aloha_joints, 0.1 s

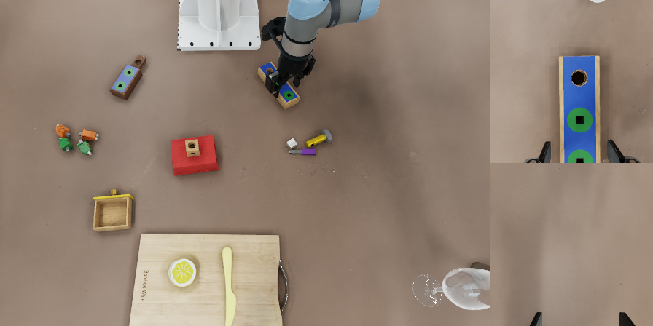R joints 85 -102 107 -95 127 -3, 393 -809 212, -6 -12 -99, 13 -99 11, 88. L joints -20 -112 -107 -96 -103 75, 295 181 36, 0 0 -100, -48 88 0, 69. Camera 848 10 803, -39 5 -92, 5 100 4
[-0.350, -1.951, -1.872, -1.672, -1.798, 1.312, 0.78, 1.483, -1.784, 1.869, -1.655, 2.225, -0.058, 1.00]

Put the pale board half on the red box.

[-0.347, -1.951, -1.855, -1.686, -1.796, 1.309, 0.78, 1.483, -1.784, 1.869, -1.655, 2.225, -0.058, 1.00]
